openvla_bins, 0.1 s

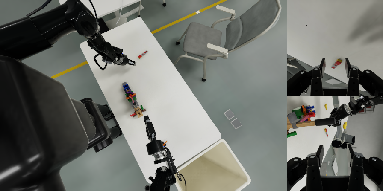R 15 122 588, -27 -83 48, 1 -50 -86, 46. L -84 -244 851, 42 -11 90, -85 -38 36, 46. Camera 846, 0 -23 -97

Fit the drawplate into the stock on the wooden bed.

128 128 128 128 128 128 134 132 119 134 139 131 136 137
